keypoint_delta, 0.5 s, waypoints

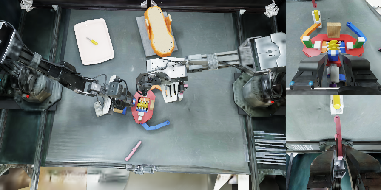R 156 783 258, 54 84 2, -4 1 100, 9. L -35 872 226, 85 51 -14, -16 0 -99, 21. Camera 937, 1 96 28, 100 -1 0

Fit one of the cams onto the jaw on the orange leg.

R500498504494504510495504491 L500499499503502521496501480
